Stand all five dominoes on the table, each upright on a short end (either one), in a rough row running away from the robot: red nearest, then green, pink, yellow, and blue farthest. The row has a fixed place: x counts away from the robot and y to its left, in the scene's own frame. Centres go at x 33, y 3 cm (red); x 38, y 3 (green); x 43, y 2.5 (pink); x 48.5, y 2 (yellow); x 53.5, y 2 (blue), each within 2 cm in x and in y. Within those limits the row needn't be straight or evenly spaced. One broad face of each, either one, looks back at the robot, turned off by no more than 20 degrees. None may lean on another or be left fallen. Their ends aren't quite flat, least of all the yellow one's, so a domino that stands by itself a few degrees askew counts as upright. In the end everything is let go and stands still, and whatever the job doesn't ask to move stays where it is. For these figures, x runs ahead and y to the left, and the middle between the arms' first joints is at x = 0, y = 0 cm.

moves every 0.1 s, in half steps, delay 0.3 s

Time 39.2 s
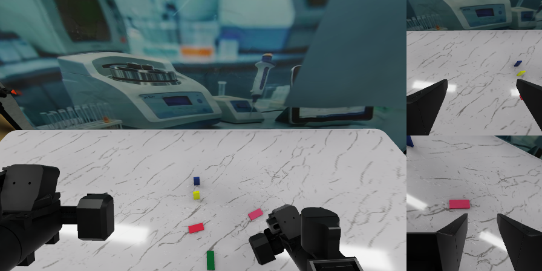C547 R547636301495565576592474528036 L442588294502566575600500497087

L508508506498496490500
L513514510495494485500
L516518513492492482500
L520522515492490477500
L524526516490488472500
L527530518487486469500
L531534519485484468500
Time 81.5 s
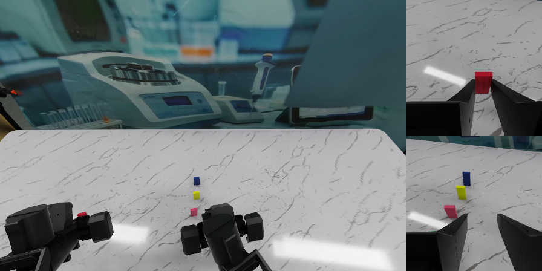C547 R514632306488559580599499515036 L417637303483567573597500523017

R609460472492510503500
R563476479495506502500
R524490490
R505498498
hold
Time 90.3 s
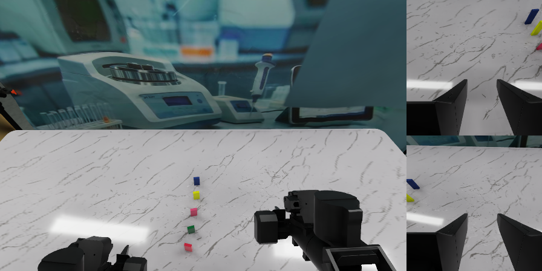C547 R547621302496565576600501504036 L447636285506566575600500492037

hold
hold
hold
hold
hold
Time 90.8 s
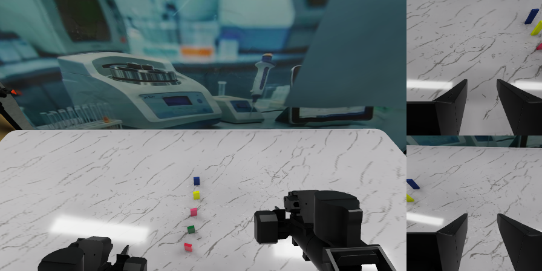C547 R547621302496565576600501504036 L447637285506566575600500492037

hold
hold
hold
hold
hold
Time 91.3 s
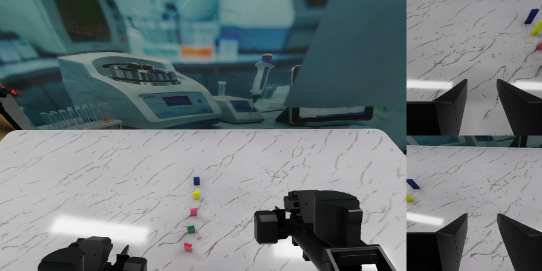C547 R547621302496565576600501504036 L447637285506566575600500492037

done
